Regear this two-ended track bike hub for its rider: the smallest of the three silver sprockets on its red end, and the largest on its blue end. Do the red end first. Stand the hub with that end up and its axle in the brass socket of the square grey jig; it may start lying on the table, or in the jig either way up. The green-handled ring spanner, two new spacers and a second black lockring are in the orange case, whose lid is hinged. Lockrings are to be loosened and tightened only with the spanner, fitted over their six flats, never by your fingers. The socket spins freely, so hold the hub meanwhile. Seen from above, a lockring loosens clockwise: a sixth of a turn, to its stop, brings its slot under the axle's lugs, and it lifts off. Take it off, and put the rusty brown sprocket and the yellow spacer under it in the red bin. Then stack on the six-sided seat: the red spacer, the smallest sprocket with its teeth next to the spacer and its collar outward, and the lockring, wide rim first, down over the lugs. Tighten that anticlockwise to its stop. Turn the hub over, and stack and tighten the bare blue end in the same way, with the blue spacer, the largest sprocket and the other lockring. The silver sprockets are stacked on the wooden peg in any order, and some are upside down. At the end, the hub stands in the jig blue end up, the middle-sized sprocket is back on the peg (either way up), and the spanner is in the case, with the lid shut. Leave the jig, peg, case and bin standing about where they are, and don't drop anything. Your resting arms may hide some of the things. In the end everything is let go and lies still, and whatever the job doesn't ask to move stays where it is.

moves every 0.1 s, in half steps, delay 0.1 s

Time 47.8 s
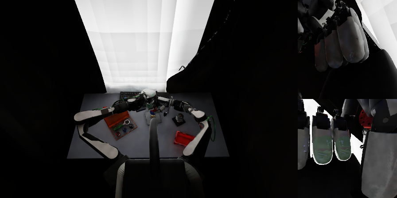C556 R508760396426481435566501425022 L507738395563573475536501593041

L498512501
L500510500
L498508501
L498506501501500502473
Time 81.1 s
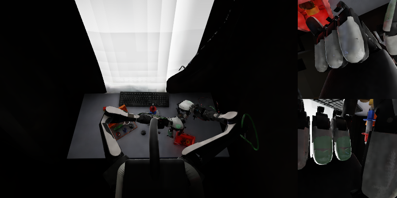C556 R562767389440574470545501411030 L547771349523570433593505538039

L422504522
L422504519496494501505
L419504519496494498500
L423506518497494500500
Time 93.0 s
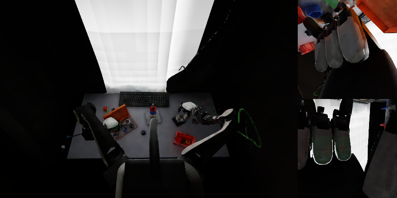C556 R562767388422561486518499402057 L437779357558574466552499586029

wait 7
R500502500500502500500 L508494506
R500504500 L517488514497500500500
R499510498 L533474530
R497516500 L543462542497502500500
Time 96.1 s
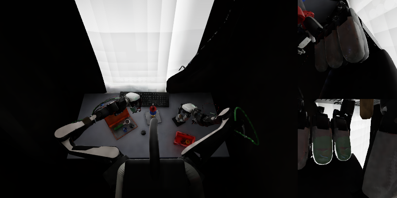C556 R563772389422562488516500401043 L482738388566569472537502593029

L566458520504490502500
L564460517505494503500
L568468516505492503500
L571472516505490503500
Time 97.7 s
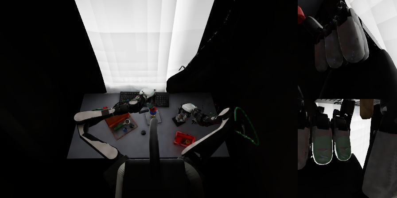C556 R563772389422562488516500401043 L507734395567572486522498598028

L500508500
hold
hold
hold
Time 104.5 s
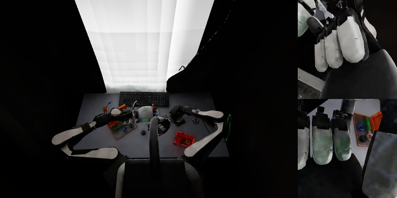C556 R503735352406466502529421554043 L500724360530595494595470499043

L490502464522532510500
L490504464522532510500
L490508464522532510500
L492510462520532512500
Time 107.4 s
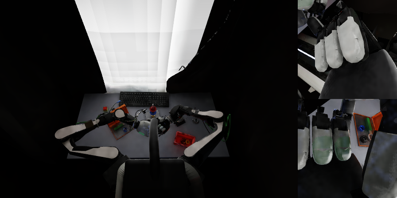C556 R502735352406466502529421554043 L501733350516598514584494447043

L503502503500500500473
L500502500500500500481
L500502500500500500492
L500500500500500500492
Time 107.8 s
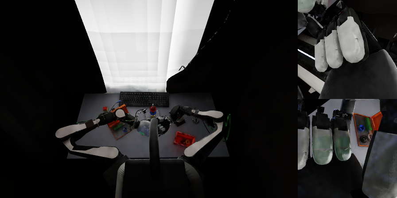C556 R502735352406466503530422555042 L501733350516598514584494447030

L500500500500500500493
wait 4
R500500500500500500509
hold
R501500502500500500514
R501502502500500500511
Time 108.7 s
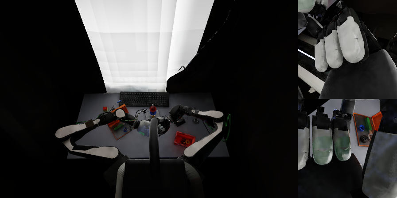C556 R502735352406466503530422555042 L501733350516598514584494447030

R501502502500500500515
R501502502500500500514
R506510510499500498514
R513520518499500498510
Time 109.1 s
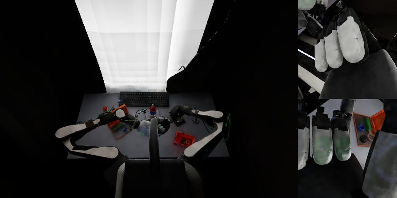C556 R503735352406466502530421554050 L501734350516598514584494447030

R517528530503502497508
R520534536507502496506
R516530531518506493505
R512524527525510489500
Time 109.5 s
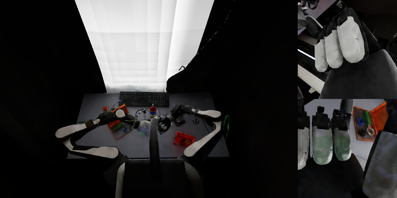C556 R506740357405467502529419551054 L501734350516598514584494447030

R510516521532510488500
R508512522535512489500
R508512525538512489500
R508512522538512489500
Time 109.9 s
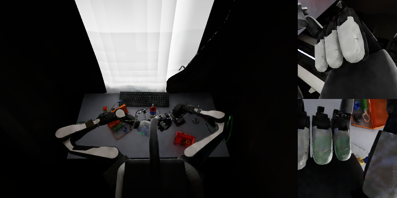C556 R507744361403475502525408532054 L501734350516598514584494447030

R511512522541512489500
R511512522541510489500
R512514524541510489500
R512514524541512489500
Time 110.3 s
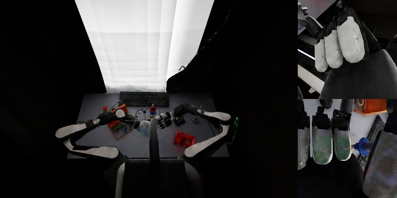C556 R509748365402482504518402506054 L501734350516598514584494447030

R514512522541510489500 L499498498
R515512521540508492500
R517510523540508492500 L496492498498498501490
R516510525539510493500 L490486498496498501490
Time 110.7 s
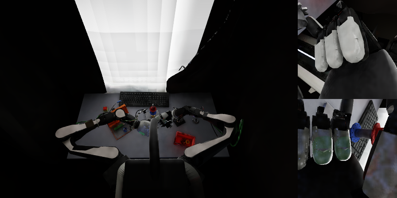C556 R511750370401487506512403478054 L501733350515598513585494447030

R521514524539506493500 L496486519488496502490
R524514525539506493500 L498490541480492507490
R529514531540506495500 L507492567474490509490
R531514531540502495500 L512492576472490510490
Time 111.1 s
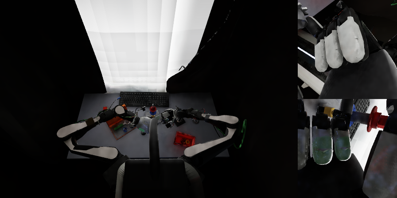C556 R514752376401489509506412453054 L499732354511599502587491452030

R531512534540500498496 L516492578471492512490
R530510535538498499500 L518490577471492512490
R525508539537496503500 L519490575469490513490
R525508542535492504500 L519490575469490513490
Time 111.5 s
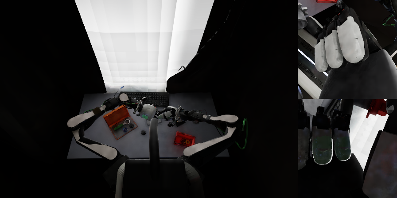C556 R519754382401487507505426433054 L501731367503598480592489461030

R520514536539480503500 L518490574469490513490
R510514533536478506500 L518490574469490513490
R501514536533478508500 L520488570470488515490
R497512539533478511500 L521488568470488515490
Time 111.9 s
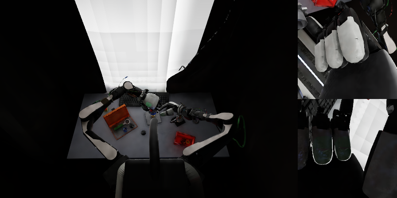C556 R522754390402482494515445418054 L503730381496591459595491471030

R491512539532476513500 L520490564472488513490
R489514536530474514500 L518492561472488513490
R486516533527472514500 L515494545479490510490
R486516530527472514500 L513496531485494507490
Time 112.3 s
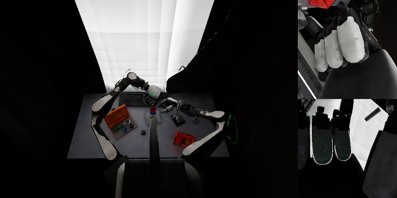C556 R521755397406477474533465412054 L505728393493581442598495482030

R486516527529470512500 L506498510493498504490
R485514523527470514500 L505500503
R484514519529472512500
R482512516529472512500
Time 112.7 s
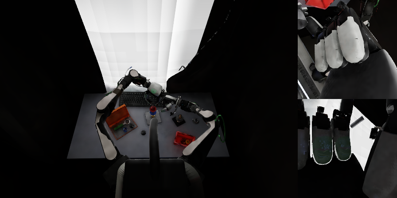C556 R520758401415476453551483416054 L506727395492578438599497484030

R478508505521478509500
R477506498515484506500
R478504492510488505500
R483502496505492503500
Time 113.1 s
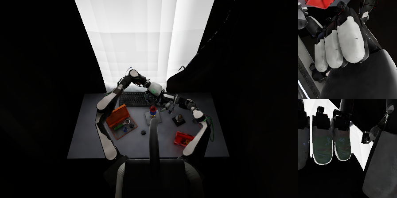C556 R518759402424479439563497422054 L506727395492578438599497483030

R486502496
R488500492
R488498492501498502500
R492496494
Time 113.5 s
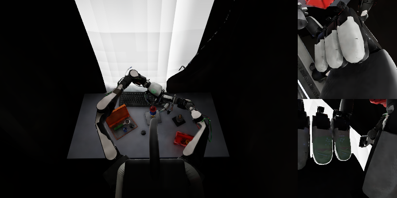C556 R515759401426479436565499424054 L506727395492578438599497483030

hold
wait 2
R496500498 L499504498
R493500495 L499508498
R485498489 L499520498500498500490
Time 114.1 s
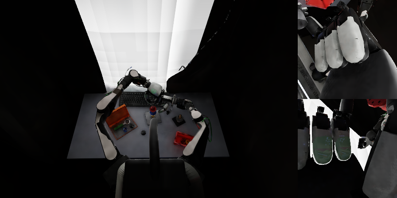C556 R514759400426479436566500425054 L506728395492578438599497483030

R481496487500502500500 L502524499500496500490
R485494489 L500520500
R488494489 L500516500
R491498492 L500514500501498502490
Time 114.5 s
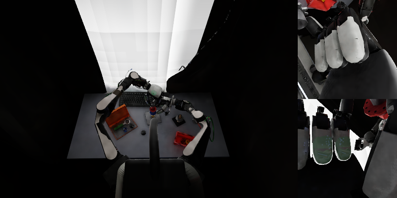C556 R511759398426479436565500424054 L506732394492578437599497485030

R489498491 L499514498
R489498491 L499514498
R494498492 L498510501
R495498494 L498510501
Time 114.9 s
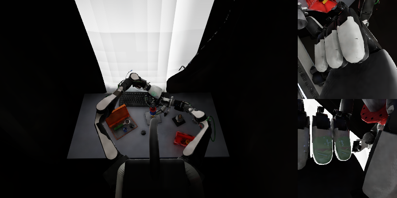C556 R509759396426479436565500424054 L506734394492578438599498485030

R493498495 L501510502500498500490
R496498495500500500460 L501508502
R497498497500500500460 L498502501
R500498500500502500469
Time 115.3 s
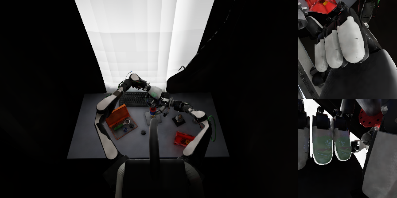C556 R508759395426479436565500424035 L506736394492577437599498486030

R501498502500502500486
R501498502498500501493
R501498502498500501493
R501500502500500500493
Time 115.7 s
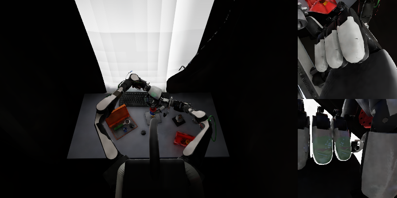C556 R507759395426479436565499424021 L506736394492577437599498486030

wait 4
L501502502
hold
L503504500
L504506502
L504514502
L501518502
